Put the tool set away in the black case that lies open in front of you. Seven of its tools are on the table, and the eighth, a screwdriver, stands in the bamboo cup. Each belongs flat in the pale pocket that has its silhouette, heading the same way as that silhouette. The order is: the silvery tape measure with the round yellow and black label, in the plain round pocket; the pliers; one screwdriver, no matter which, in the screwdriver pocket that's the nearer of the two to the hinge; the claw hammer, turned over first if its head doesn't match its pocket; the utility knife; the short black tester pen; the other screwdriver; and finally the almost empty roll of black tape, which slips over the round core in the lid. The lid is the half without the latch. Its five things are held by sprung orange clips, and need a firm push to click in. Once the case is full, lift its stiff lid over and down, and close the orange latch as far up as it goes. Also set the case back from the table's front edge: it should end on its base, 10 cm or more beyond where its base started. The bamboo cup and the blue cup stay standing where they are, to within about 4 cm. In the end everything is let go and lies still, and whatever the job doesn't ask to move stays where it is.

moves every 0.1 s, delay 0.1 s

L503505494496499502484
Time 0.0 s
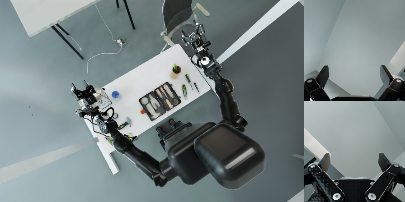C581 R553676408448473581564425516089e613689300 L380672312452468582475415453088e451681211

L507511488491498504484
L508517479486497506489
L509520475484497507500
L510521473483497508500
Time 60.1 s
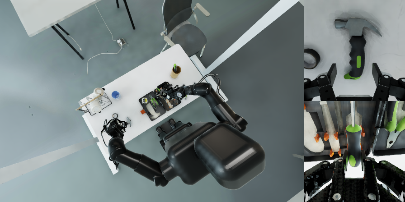C581 R512781318470590531415490448026e575679297 L424777237491600496444499583065e449659213

R499504499 L494501495499500500500
R499504499 L495501494498500500500e503501505
R499504499 L494501494e503501506
R500504499e495498498 L495501499
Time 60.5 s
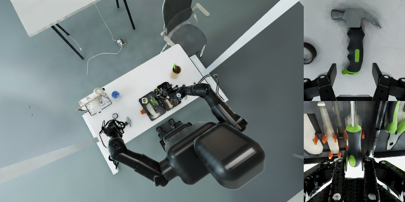C581 R512783318470590531415490448026e574680296 L421778234491599493444500583065e449660213

R500502499e496497498 L498501500
R498499501
R499499501
hold
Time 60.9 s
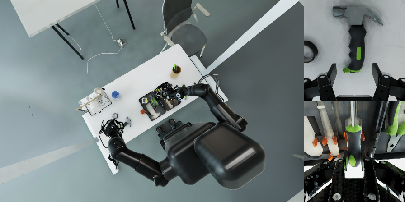C581 R512783317470591530416490447026e573680295 L421778234491599494444500583065e449660213

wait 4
R499503500
R499506500
R500508499
R501508499
R501508499
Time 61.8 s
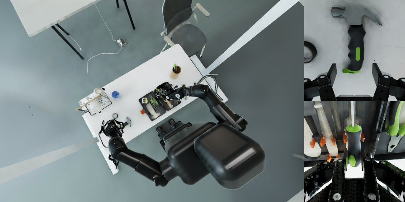C581 R511785318470590531415490448026e572682294 L421778234491599494444500583065e449660213

R502509498
R502508498
R502506498
R502505499
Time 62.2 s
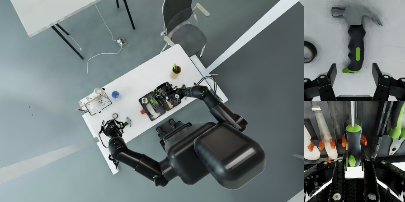C581 R511787318470590531415490448026e572684293 L421778234491599494444500583065e449660213

R502505499
R501504499
R501504498
R501504499
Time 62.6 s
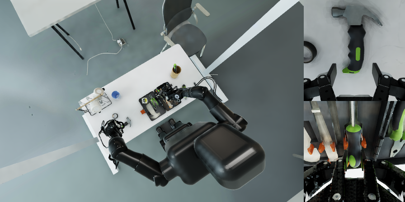C581 R511789318470590531415490448026e571684293 L421778234491599494444500583065e449660213

R501504499
R500500500
R500500500
hold
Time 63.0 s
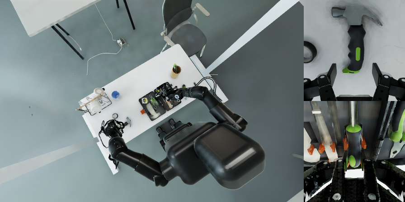C581 R511789317470590531416490447026e571684293 L421778234491599494444500583065e449660213

hold
hold
hold
R500500500500500500514 L506505503500499501500
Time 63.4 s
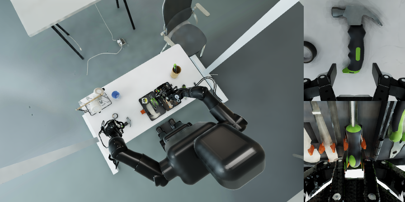C581 R511789317470591531416490447026e571684293 L421778234491599494444500583065e449661214

R500500500500500500507 L512511506
L515518507
L512522506
R502492500 L506523503
